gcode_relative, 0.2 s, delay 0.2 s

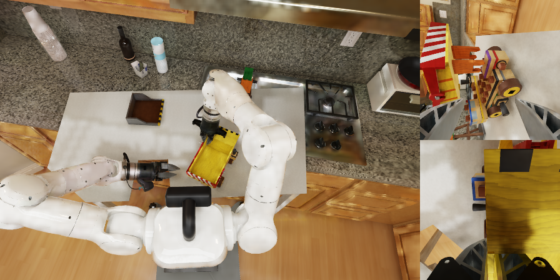R 364 -55 181, -24 12 -96, -47 -88 1, 5. L 263 77 126, 11 -93 -36, -6 35 -93, 59. Camera -117 -39 1085, 48 -3 -88, -3 -100 2

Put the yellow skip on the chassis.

T1 G91 G1 X0.0 Y-0.1 Z0.5 A0.0 B0.0 C0.0 S0.0
T2 G91 G1 X-0.3 Y0.3 Z-0.2 A0.0 B0.0 C0.0 S59.5
